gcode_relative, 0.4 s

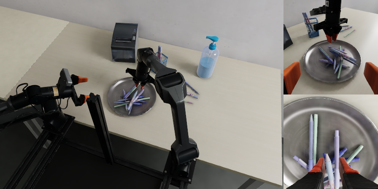R 310 1 79, -2 10 -99, -10 -99 -10, 23. L 127 177 193, 68 -66 -31, -70 -71 -3, 98. Camera -398 -278 1019, 56 21 -80, 36 -93 0

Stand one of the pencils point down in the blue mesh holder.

T1 G91 G1 X6.9 Y-1.2 Z-37.3 A-1.6 B1.0 C-0.2 S22.4
T2 G91 G1 X0.0 Y0.0 Z0.0 A0.0 B0.0 C0.0 S99.6
